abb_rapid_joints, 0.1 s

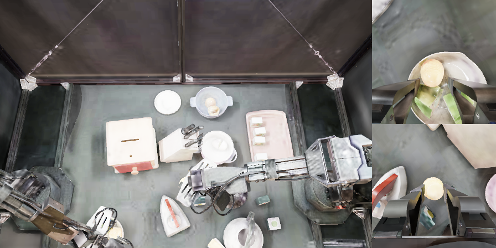R joints 1 14 13 -12 49 -136, 30 -10 73, 15 25 -96, 80 -59 -3, 26. L joints -33 -8 55 18 32 -20, -117 228 29, 0 -31 -95, -88 46 -15, 42. Camera -169 1 1036, 38 -1 -92, -2 -100 1
T_ROB_R: MoveAbsJ [0.9,14.4,12.8,-12.2,48.5,-136.3], vmax, fine, tool0;
T_ROB_R: g_MoveTo 26.2;
T_ROB_L: MoveAbsJ [-33.5,-8.2,54.7,18.0,31.7,-20.5], vmax, fine, tool0;
T_ROB_L: g_MoveTo 42.3;

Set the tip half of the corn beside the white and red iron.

T_ROB_R: MoveAbsJ [-0.8,9.0,13.4,-7.2,53.8,-113.4], vmax, fine, tool0;
T_ROB_R: g_MoveTo 0.0;
T_ROB_L: MoveAbsJ [-32.8,-6.7,55.4,17.7,31.0,-20.7], vmax, fine, tool0;
T_ROB_L: g_MoveTo 43.1;
